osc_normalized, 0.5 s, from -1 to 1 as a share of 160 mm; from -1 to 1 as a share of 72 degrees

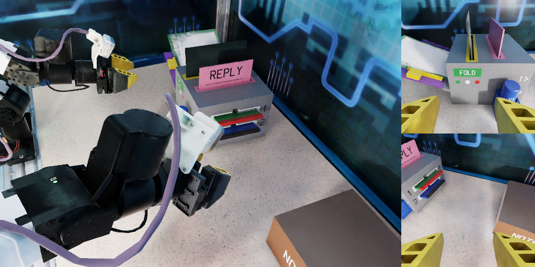R 330 -196 261, 84 34 -42, 38 -93 0, 45. L 315 234 186, 98 -9 -16, -9 -100 1, 51. Camera 160 -514 658, 32 67 -67, 91 -41 3

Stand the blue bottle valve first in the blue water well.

[0.000, 0.000, 0.000, 0.000, 0.000, 0.000, 0.02, 0.002, 0.007, -0.001, 0.000, -0.001, 0.002, -0.13]
